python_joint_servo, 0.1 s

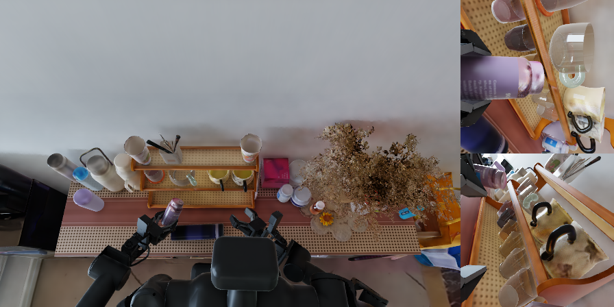R joints 11 -44 49 -128 -59 -3 -13, 305 13 141, 67 71 -20, 46 -62 -64, 90. L joints 74 50 30 -135 42 7 -14, 273 294 121, 69 -51 -51, -55 -83 8, 57. Camera 63 24 1302, 40 3 -92, 5 -100 -1
right.servo_j([0.197, -0.765, 0.847, -2.236, -1.028, -0.055, -0.230])
right.gripper.move(0.090)
left.servo_j([1.291, 0.874, 0.531, -2.349, 0.736, 0.116, -0.248])
left.gripper.move(0.057)

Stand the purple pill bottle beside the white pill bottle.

left.servo_j([1.202, 0.916, 0.392, -2.336, 0.674, 0.050, -0.220])
left.gripper.move(0.016)
